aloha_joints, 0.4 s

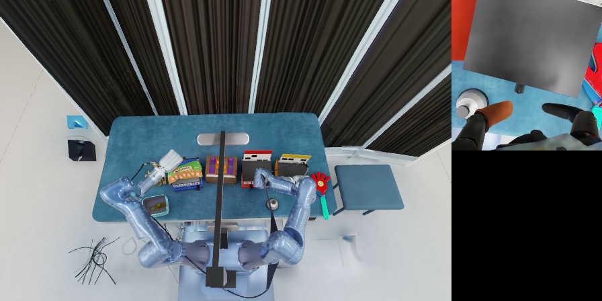R joints 58 -87 44 -89 44 123 -37, 347 -387 147, 21 3 -98, 16 -99 0, 33, tips 2 100 113, -9 128 135, -13 79 74, -29 84 66, -47 88 59. L joints -64 -64 32 -89 74 82 7, 448 237 209, 18 -18 -97, 68 -69 25, 27, tips -2 101 113, 15 128 134, 23 76 91, 36 81 75, 55 88 71. Camera -86 -26 1383, 46 1 -89, -1 -100 -2
[-1.113, -1.119, 0.555, -1.548, 1.292, 1.431, 0.123, 0.26, -0.002, 0.101, 0.113, 0.015, 0.128, 0.134, 0.023, 0.076, 0.091, 0.036, 0.081, 0.075, 0.055, 0.088, 0.071, 1.020, -1.514, 0.766, -1.549, 0.763, 2.145, -0.648, 0.32, 0.002, 0.100, 0.113, -0.009, 0.128, 0.135, -0.013, 0.079, 0.074, -0.029, 0.084, 0.066, -0.047, 0.088, 0.059]

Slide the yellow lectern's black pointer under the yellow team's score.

[-1.113, -1.119, 0.555, -1.548, 1.292, 1.431, 0.123, 0.29, -0.002, 0.101, 0.113, 0.015, 0.128, 0.134, 0.023, 0.076, 0.091, 0.036, 0.081, 0.075, 0.055, 0.088, 0.071, 1.086, -1.817, 0.705, -1.040, 0.731, 1.975, -0.432, 0.39, 0.003, 0.100, 0.113, -0.009, 0.129, 0.135, -0.013, 0.079, 0.074, -0.029, 0.084, 0.066, -0.047, 0.088, 0.059]
